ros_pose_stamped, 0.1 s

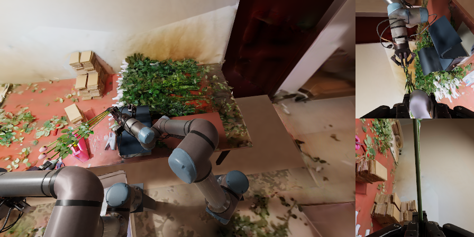R 436 354 353, 67 73 -9, 17 -4 99, 7. L 126 574 387, 82 -52 -24, -14 21 -97, 31. Camera -127 -3 1103, 52 -3 -85, -10 -100 -2
right_pose: {position: {x: 0.4362, y: 0.3541, z: 0.3534}, orientation: {x: 0.319, y: 0.665, z: 0.646, w: 0.198}}
right_gripper: {position: 0.0070}
left_pose: {position: {x: 0.1256, y: 0.5740, z: 0.3874}, orientation: {x: -0.340, y: 0.709, z: -0.526, w: 0.325}}
left_gripper: {position: 0.0315}

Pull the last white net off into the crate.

right_pose: {position: {x: 0.4359, y: 0.3543, z: 0.3534}, orientation: {x: 0.318, y: 0.665, z: 0.646, w: 0.197}}
right_gripper: {position: 0.0003}
left_pose: {position: {x: 0.1173, y: 0.5844, z: 0.3905}, orientation: {x: -0.311, y: 0.723, z: -0.511, w: 0.346}}
left_gripper: {position: 0.0000}
